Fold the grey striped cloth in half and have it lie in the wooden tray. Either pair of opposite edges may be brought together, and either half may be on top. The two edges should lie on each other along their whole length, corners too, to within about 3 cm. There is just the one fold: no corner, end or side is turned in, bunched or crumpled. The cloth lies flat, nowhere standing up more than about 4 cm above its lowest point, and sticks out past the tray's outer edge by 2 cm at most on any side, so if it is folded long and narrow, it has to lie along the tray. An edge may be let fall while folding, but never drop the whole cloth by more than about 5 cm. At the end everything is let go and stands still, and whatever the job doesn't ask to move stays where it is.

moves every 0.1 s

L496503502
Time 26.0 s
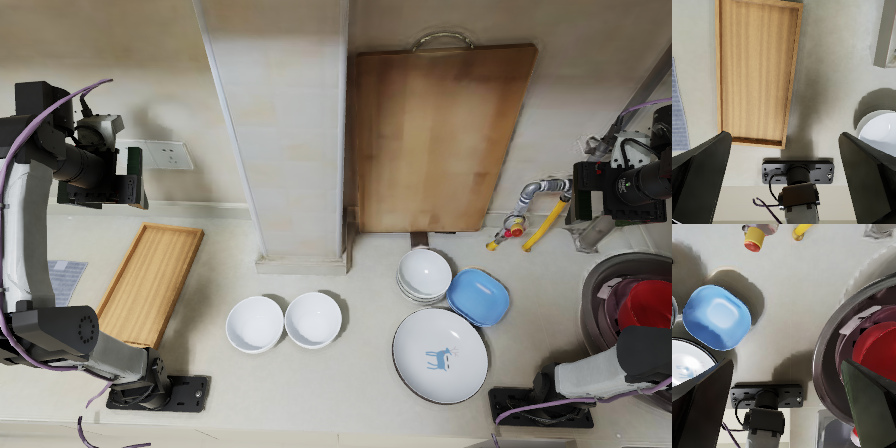C555 R622643356503588547600499496087 L399641362502588548600499499087

L483513507498500502500
L464528513495500503500
L442545516492501504500
L424560516491503504500
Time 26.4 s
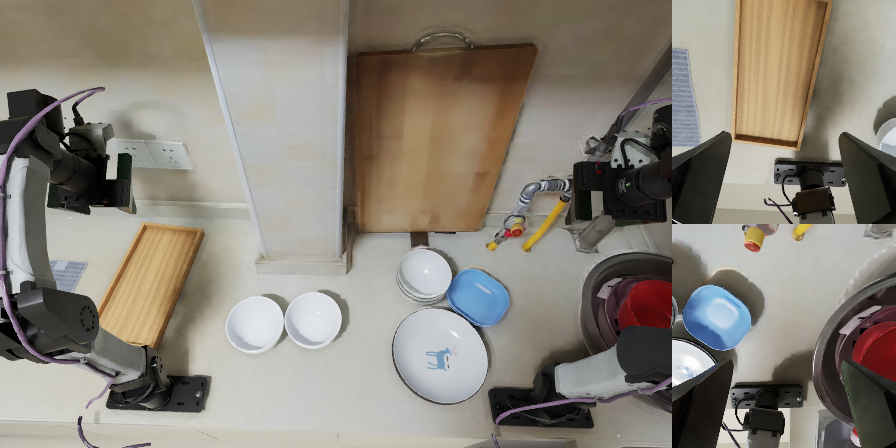C555 R622643356503588547600499496087 L386651364497591541600502503087

L414570508492505503500
L409576496493508502500
L410579483495509501500
L417578472497511500500
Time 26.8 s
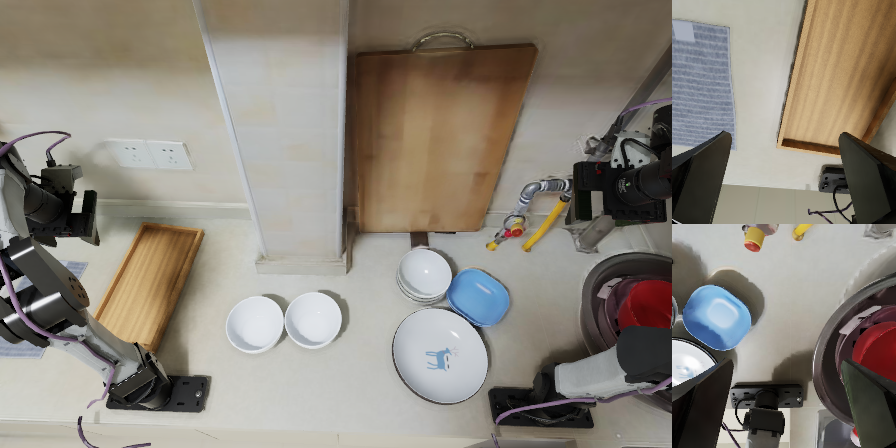C555 R622643356503588547600499496087 L356677358496596528600502506087

L429574464499511499500
L444565463502511499500
L461551470503511499500
L477534482504510499500
